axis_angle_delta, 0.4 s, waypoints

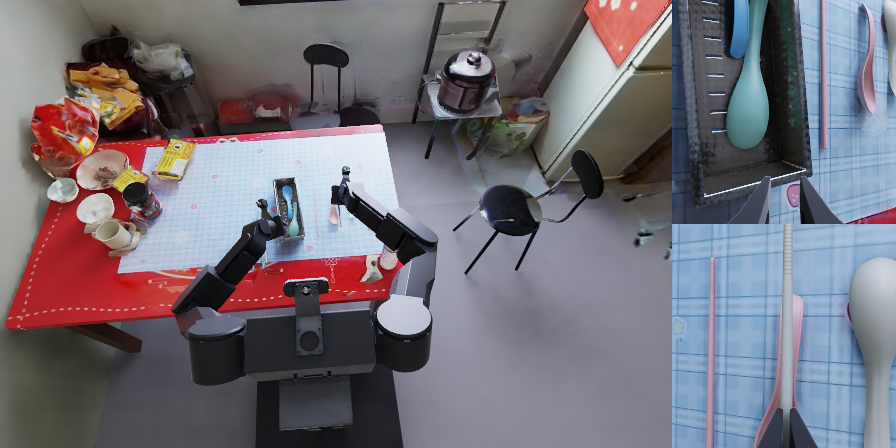R 614 -110 76, 41 26 -87, 1 -96 -28, 3. L 489 96 109, 47 -46 -76, 0 -86 51, 14. Camera -181 -47 1259, 50 -3 -87, -8 -100 -1

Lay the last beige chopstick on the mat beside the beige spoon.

right position: 1.2 -6.3 -0.9; rotation: -1.00 -0.06 -0.04 11.7; gripper: 0.0
left position: 0.2 4.4 -1.5; rotation: 0.99 -0.09 0.08 13.7; gripper: 1.4
